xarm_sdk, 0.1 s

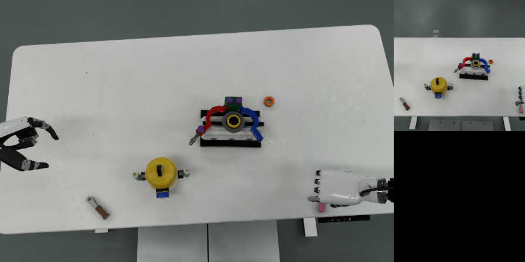R 252 -297 43, -37 10 -92, 27 96 0, 43, tips -42 120 189, -43 180 205, -49 122 152, -69 128 142, -89 134 133. L 348 347 220, -23 -83 -51, 97 -14 -20, 59, tips 37 84 198, 40 174 210, 44 111 155, 65 115 148, 87 119 142. Camera 158 27 959, 30 0 -95, 0 -100 0
right.set_servo_cartesian([252.1, -297.1, 43.4, 180.0, -22.5, 164.3])
right.set_gripper_position(387)
right.move_thumb(-42.1, 119.7, 189.4)
right.move_index(-43.3, 179.7, 204.7)
right.move_middle(-49.3, 121.8, 151.5)
right.move_ring(-68.9, 128.0, 141.7)
right.move_little(-88.7, 134.4, 132.8)
left.set_servo_cartesian([348.4, 346.8, 219.6, -158.8, 57.1, 99.6])
left.set_gripper_position(486)
left.move_thumb(37.0, 84.1, 198.2)
left.move_index(39.9, 174.1, 210.1)
left.move_middle(43.8, 111.4, 154.9)
left.move_ring(65.5, 115.3, 148.4)
left.move_little(87.0, 118.6, 142.2)

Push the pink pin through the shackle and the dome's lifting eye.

right.set_servo_cartesian([250.6, -298.6, 40.4, 180.4, -21.9, 164.6])
right.set_gripper_position(337)
right.move_thumb(-42.1, 119.9, 189.3)
right.move_index(-43.3, 179.3, 204.8)
right.move_middle(-49.2, 121.8, 151.4)
right.move_ring(-68.9, 128.0, 141.6)
right.move_little(-88.7, 134.4, 132.7)
left.set_servo_cartesian([348.5, 346.9, 219.7, -158.6, 57.1, 99.8])
left.set_gripper_position(523)
left.move_thumb(37.0, 84.7, 198.2)
left.move_index(40.0, 173.5, 210.2)
